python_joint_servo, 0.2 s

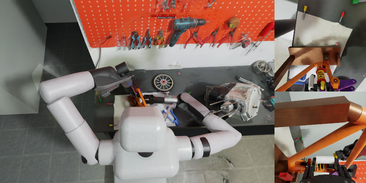R joints 22 59 -47 -105 -39 -46 -9, 346 -19 179, 13 99 -5, 9 4 99, 45. L joints -134 25 129 -102 77 -52 27, 364 33 223, 1 -27 -96, 95 31 -7, 20. Camera -117 42 1152, 47 -3 -88, -5 -100 1
right.servo_j([0.381, 1.025, -0.823, -1.826, -0.685, -0.800, -0.149])
right.gripper.move(0.045)
left.servo_j([-2.344, 0.437, 2.258, -1.785, 1.340, -0.903, 0.472])
left.gripper.move(0.020)

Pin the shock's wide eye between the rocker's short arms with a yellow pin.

right.gripper.move(0.031)
left.servo_j([-2.391, 0.473, 2.270, -1.758, 1.297, -0.969, 0.503])
left.gripper.move(0.021)
